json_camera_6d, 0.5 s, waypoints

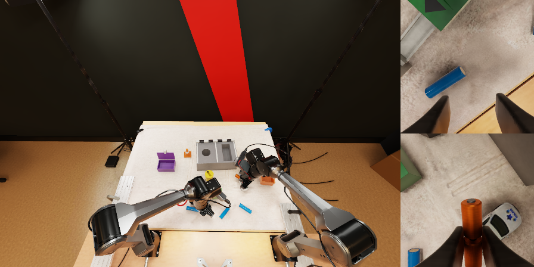R 212 229 808, -24 47 85, 54 -66 52, 16. L -1 342 733, 0 64 77, 72 54 -44, 40. Camera 876, -3 -63 -77
{"right": {"position": [0.212, 0.229, 0.808], "rotation": [-0.808, -0.582, 0.093, 0.537, -0.662, 0.523], "gripper": 0.016}, "left": {"position": [-0.001, 0.342, 0.733], "rotation": [0.692, -0.556, 0.462, 0.722, 0.535, -0.438], "gripper": 0.040}}

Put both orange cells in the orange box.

{"right": {"position": [0.348, 0.214, 0.834], "rotation": [-0.551, -0.834, 0.008, 0.770, -0.505, 0.389], "gripper": 0.000}, "left": {"position": [0.117, 0.356, 0.743], "rotation": [0.687, -0.569, 0.452, 0.727, 0.518, -0.452], "gripper": 0.040}}
